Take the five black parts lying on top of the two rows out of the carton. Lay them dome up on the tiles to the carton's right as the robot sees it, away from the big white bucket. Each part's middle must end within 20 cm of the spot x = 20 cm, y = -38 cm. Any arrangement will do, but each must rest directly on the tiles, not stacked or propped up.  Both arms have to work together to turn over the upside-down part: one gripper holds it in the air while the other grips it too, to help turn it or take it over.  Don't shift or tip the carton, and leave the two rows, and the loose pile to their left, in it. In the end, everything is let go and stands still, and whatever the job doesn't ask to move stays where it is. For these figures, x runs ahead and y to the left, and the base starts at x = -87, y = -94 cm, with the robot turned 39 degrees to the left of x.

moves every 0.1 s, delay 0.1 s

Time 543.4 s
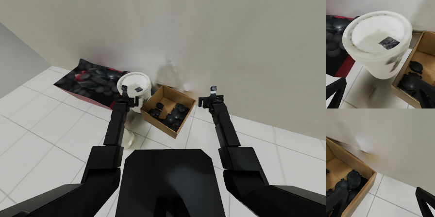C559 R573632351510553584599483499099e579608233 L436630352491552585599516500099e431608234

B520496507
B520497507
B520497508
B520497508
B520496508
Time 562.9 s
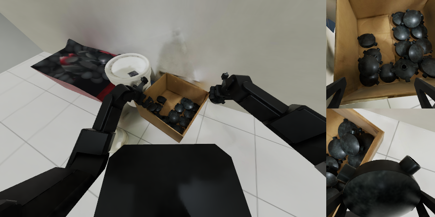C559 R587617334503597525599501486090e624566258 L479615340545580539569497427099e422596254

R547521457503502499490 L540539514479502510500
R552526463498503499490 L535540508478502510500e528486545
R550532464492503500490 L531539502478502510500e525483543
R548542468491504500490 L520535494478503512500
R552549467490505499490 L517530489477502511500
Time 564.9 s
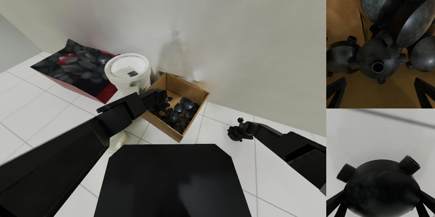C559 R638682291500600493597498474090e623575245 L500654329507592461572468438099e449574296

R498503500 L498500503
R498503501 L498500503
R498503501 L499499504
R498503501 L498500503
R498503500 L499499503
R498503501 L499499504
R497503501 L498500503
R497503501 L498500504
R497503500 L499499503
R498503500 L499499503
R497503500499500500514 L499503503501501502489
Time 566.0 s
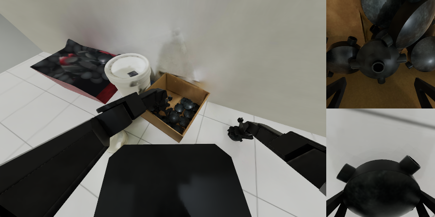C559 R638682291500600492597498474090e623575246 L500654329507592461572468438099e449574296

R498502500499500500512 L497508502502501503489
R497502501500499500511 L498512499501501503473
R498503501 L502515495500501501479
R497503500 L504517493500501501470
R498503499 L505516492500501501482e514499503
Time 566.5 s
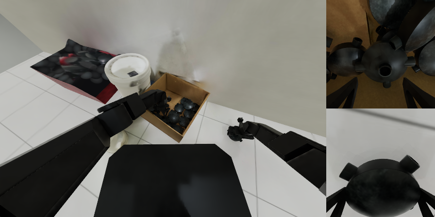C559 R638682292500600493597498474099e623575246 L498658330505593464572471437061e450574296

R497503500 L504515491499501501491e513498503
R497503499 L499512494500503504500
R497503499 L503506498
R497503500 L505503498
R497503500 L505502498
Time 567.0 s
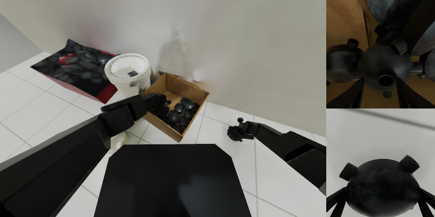C559 R638682292500600493597498474099e623575246 L498663327504593463572471437046e453574296

R497503500 L504502499
R498503499 L504501499
R498502500 L504502498
R498502500 L505502498
R498502500 L505501499
R498502500 L505501499
R498502500 L505502498
R498502500 L505502498
R498502500 L505501498
R498502500 L504501499
R498502500 L502501500
hold
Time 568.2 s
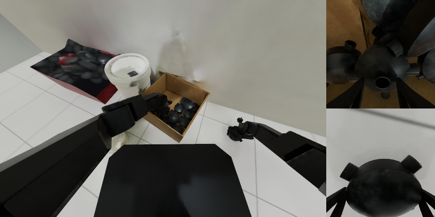C559 R637682292500600492597498475099e622575246 L499663327504593463572471436046e453574296

hold
hold
L500501500500500500460
L501501500500500500460
L500501500500500500467
L499501500500500500477
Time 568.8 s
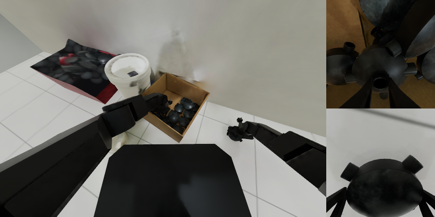C559 R637682292500600492597498475099e622575246 L500663326504593463571471436023e454574296

L499501500500500500477
L499501500500500500477
R503494499 L497497506
R506487499 L495493511
R505475501502500502500 L496487517502499498490
R508468498502500503500 L499483520503499496490
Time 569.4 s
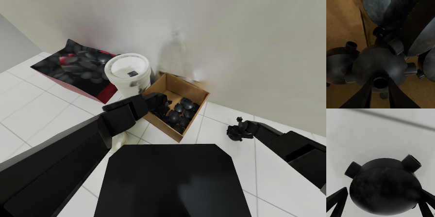C559 R636681292500600492597498476099e623575246 L499663327504593462571471436023e454573297

R499455502506496509500 L509479516508499487490
R488445508511494515500 L515476514513499479490
R468446514513492517500 L518473509515500474490
R452453517513492518500 L524474502515500472490
R436458521514491520500 L526473496515501471490
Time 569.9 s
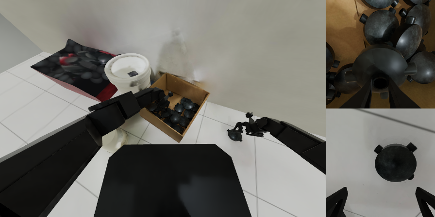C559 R633660293483599501597517481099e635562233 L505653336526594479564467431023e442572297

R435459519513491520500e501502483 L522470497516501471490
R440458518513492520500e499505486 L513468498517501472490
R442457521514494520500 L507469497516500473490
R437460517513492520500 L503468494515500473490
R436459516513492520500 L500468493515500473490
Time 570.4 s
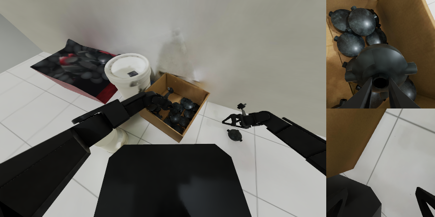C559 R600639303446582518584554504099e635563227 L518636334574567503539461417023e427578287

R439459517513493520500 L496466492516499473490
R439457519513493520500 L493466492516499473490
R440458520513493520500 L492466490515499474490
R440453524515493521500e477530512 L492467492515499474490
R441454523515492522500e472533515 L493465492515500473490
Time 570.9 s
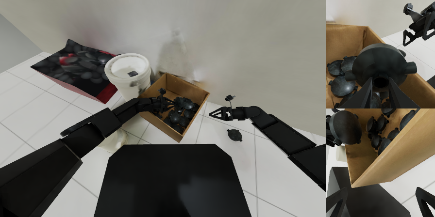C559 R569621311419554523559576528099e628572229 L520618330597519515520472406023e419582278

R441455522515492524500 L492467493514499474490
R448459523514493522500 L492473496512498478490
R454465522512494520500 L495478495510499482490
R461480517507496514500 L497484497507499487490
R465491512503498509500 L500487499504499490490e506508494
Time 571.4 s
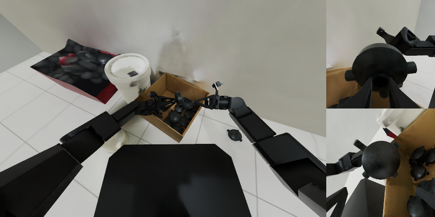C559 R541600321403515519523581554099e614586239 L517603325596476513511490401023e418584274

R475499507501499504500 L500494500502499495490e505507494
R482503506 L500498502499498497490
R492503505
R499502503 L498500501
R502502502
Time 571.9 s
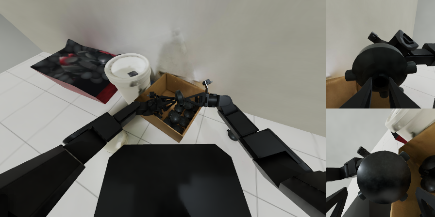C559 R530598323402508517517580557099e606590245 L518601325595470512510492401023e420586273

R503502502
R503502502 L499499502
R503502502 L499499502
R503502502
R503502502
R503502502
R502502502
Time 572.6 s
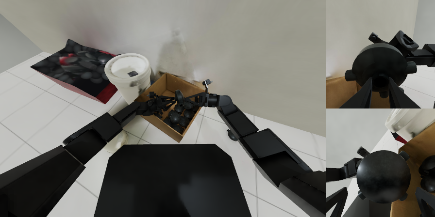C559 R530598323402508517517581557099e606590245 L517601325594470513511491401023e420586273

R502501501
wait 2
R496501504500499499500
R492501507501497499500
R488501507
R484502504
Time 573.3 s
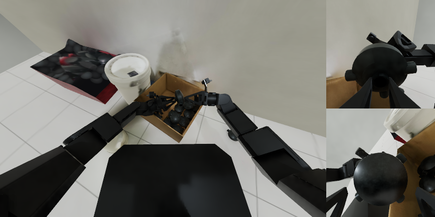C559 R529598325402510516517580557099e606590247 L517601325594469513511491401023e420586272

R483504500
R484503501
R486502502
R487502502
R489502501
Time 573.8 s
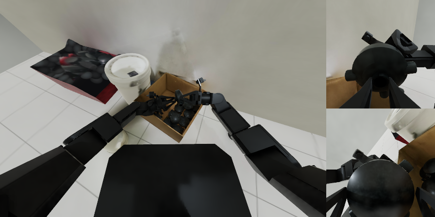C559 R523599326402510515517580558099e602592249 L517601325594469513511491401023e420586272

R490502500
R494501500500500500460
R497501500500500500460
R498500500500500500460
R499500500500500500460
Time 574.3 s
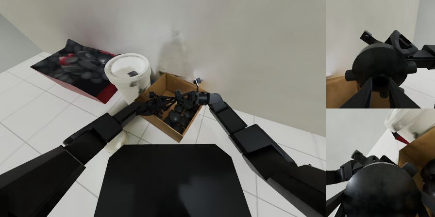C559 R520599327402510515517580557089e600592250 L517601325594470514511491401023e420586272

R498500500500500500460
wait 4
L500501500501501500523
L500501500501501500523
L501501500500500501520
hold
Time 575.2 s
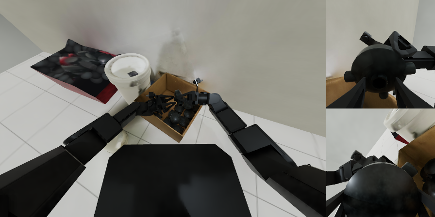C559 R520600327402510515517580557089e600592250 L517601325594469513511491401041e420586272

hold
hold
hold
R509500499 L490503498
R517499498 L481506497
R533504497498502496490 L470511499499499504500
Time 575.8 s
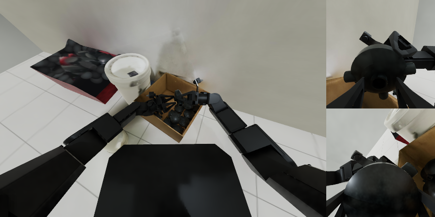C559 R520599327402510515517580557089e600592250 L517601325594469513511491401044e420586272

R546511496497505492490 L460517501498496509500
R559516495496510486490 L460513506495492516512
R564523493494513482490 L466508509493490521512
R567524491494513480490 L469500508494490521516
R568522493494513480490 L470498508494490520510
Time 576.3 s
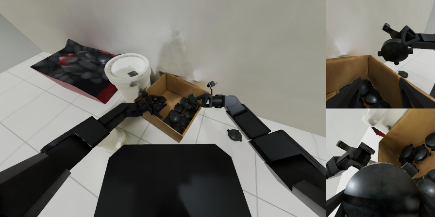C559 R544608325409532526541579545089e614585241 L503607328596494526525485404056e407582266

R566522493495513481490 L471499506494490521514
R566525493494513480490e522481476 L471500507494490521509
R564529494493513480490 L472497507494491520514
R562529497494513481490 L471498509494491521510
R563534499494513481490 L471497509494490521514
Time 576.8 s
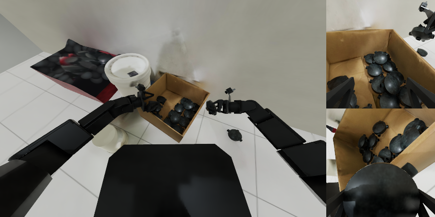C559 R575622322434564538574563523089e626576230 L490609333584535542549486414078e396576261

R565538500493513481490 L471495511494490521509e491491499
R565544500492514482490 L474492512496491520512e494493503
R563546501492514482490 L475490516497491518508
R560549501491513482490 L481491512498494513508
R557546505492513483490 L485493510500496510500
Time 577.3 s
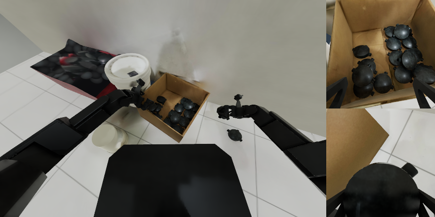C559 R604641322468585541593536499089e628573231 L478611337558567547566495425096e394574261

R555547505492513483490 L489497506501498506500
R553551502492513483490 L493496505502500503500
R542553499492512485490 L494497504
R531553497493511488490 L494497504
R515549495494508492490 L494498504
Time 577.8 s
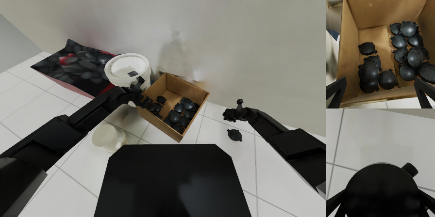C559 R628663326502594535597506477089e622576243 L476610339553570548568498427098e394573262

R507546493495506495490 L494498503
R506535493497503498490 L494498503
R507526492497502499490 L494498503
R509518493497502499490 L494499503
R507514494498502499490 L494499503
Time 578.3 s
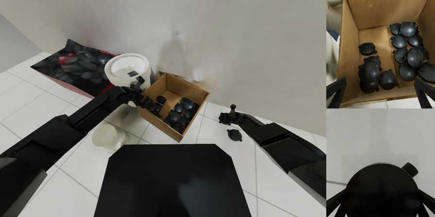C559 R630680325509595531596500472089e613581255 L476609339553570548568499427098e394573262

R504509496 L495499503
R501506496 L496499502
R502503498 L495500502
R502501499 L496500502
L495500502
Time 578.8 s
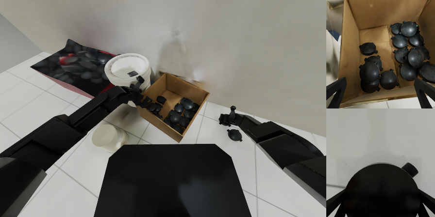C559 R631682324510595530595499470089e611581258 L476609339553570548568499427098e393572262

L495500502
L495500502
L496500502
L496500502
R501501499 L497499502
L497500502
L497500502
R501501499 L497500502
R501501499 L497500502
R501501499 L497500502
R501502499 L497500501
R501502499 L497500501
L498501501
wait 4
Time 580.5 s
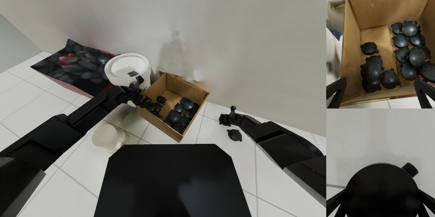C559 R631682324510595530595499470089e611581258 L475609339552570549568500427098e393572262

hold
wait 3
R500501500500500500514
R500501500500500500512
R500501500500500500511
hold
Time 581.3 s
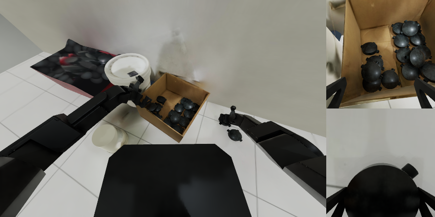C559 R631682324511595530595499470098e611581258 L475609339552570549568500427098e393572263

hold
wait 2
R504495498
R507488497
R506475501
R506468499
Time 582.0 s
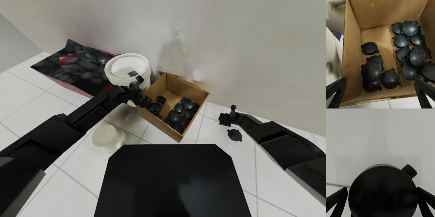C559 R632680324511595529596498471099e613580255 L475609339552570549568500427098e393572263

R497453505505498500500
R488440511508496501500
R472433517509494501500
R462432521509495500500
R450432525509494501500
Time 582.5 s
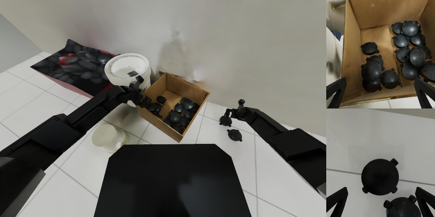C559 R630657325513594532596497471099e623576241 L475609339552570549568500427098e393572263

R449433523509494501500e501502493
R447439521509495501500e496506499
R445444521509497502500
R431456522507491502500
R425460526506486502500
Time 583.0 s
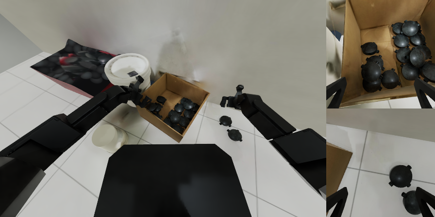C559 R608630333513590541597497476099e623576241 L475609339552570549568500427098e393572263

R424472524504484501500
R425483523504483500500
R423493520502483500500
R423497519501484500500
R428507521500484499500e460513534
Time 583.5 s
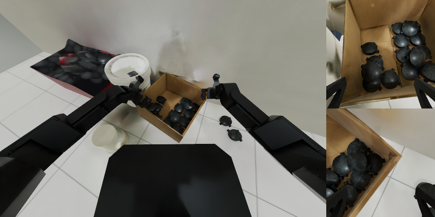C559 R577621345503588548600497499099e614580255 L475609339552570549568500427098e393572263

R435519522498485497500e457512533
R453545518491491492500
R468561518487495487500
R492570510484496484500
R508572501482495482500
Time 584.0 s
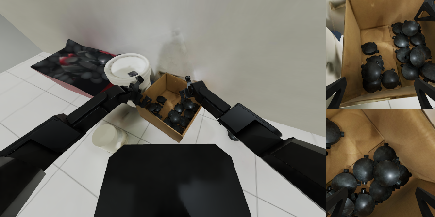C559 R546635356503592540596487525099e592583275 L475609339552570549568500427098e393572262

R522561496485497484500
R528550495489500488500
R521533497495501494500
R514523498497501497500
R507511499
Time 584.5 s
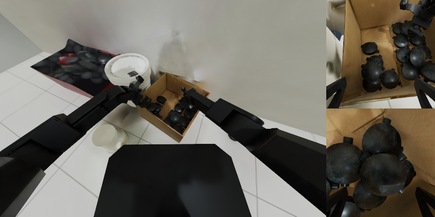C559 R553658356518595524591475532099e581581283 L475609339552570549568500427098e393572263

R502504500
hold
R498500501
R498500500
R498501500
R498500500
hold
hold
R498501500
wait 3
R499505503501499500500
R500509506503498500500
R503514504
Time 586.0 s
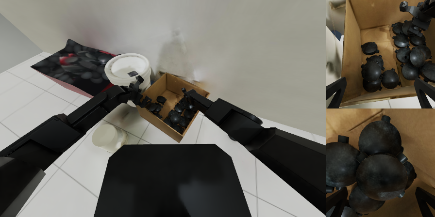C559 R554661357518595525591474533099e579581284 L475609339552570549568500427098e393572263

R506518502
R507519502
R507518502
R507514501
R507511500
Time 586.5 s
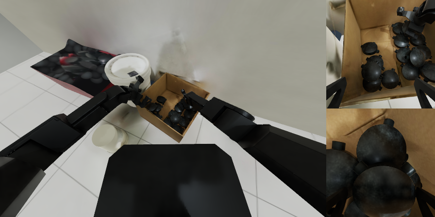C559 R555668359518595526590473534099e574580287 L475609339552570549568500427098e393572263

R505507499
R503503499
R502502499
R501501500
R501501499
R501502500
R501501500
R501501499
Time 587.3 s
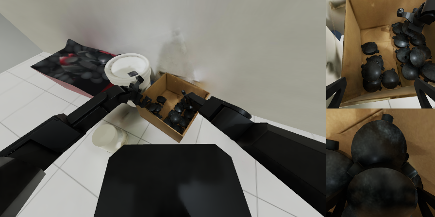C559 R556670359519595526590473534099e571579289 L475609339552570549568500427098e393572263

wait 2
R501502500
R501502499
hold
R500501500499500500460
R501501499499500500460
R501501500500500500460
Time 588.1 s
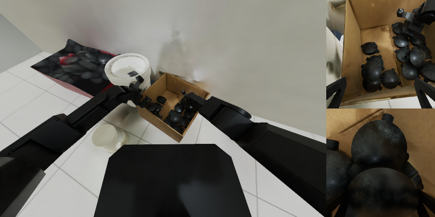C559 R556670359519595525590473534090e571579289 L475609339552570549568500427098e393572263

R501501500500500500460
R501501500500500500460
R500493500
R499485500
R495475504503500502490
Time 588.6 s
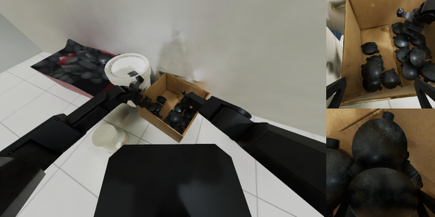C559 R555668359520595524590473534089e573579288 L475609339552570549568500427098e393572263

R496472503504500503490
R491460502509501507490
R486446504513503510490
R487432504514502511490
R490424503514501510490
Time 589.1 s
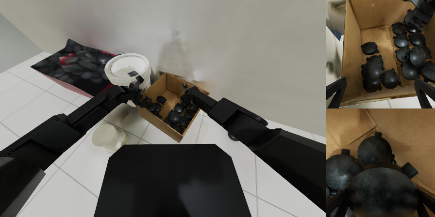C559 R554653360516593532592474528089e584580282 L475609339552570549568500427098e393572263

R500422497513501510490
R509425491512501509490e535501476
R530444479509505509490e540502466
R545460470506509510490
R560482463502510507490
